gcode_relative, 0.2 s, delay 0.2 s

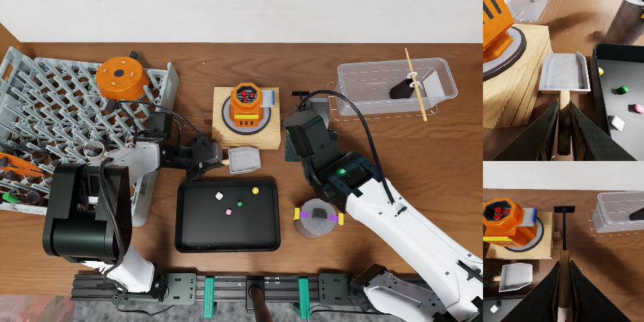R 347 -105 182, 71 -3 -70, -2 -100 3, 13. L 320 99 48, 10 -82 -57, -99 -12 0, 14. Camera 64 35 789, 33 1 -94, 1 -100 0

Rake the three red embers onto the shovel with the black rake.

T1 G91 G1 X10.4 Y20.3 Z8.0 A-0.1 B-1.3 C1.7 S0.0
T2 G91 G1 X0.0 Y0.0 Z0.0 A0.0 B0.0 C0.0 S0.0
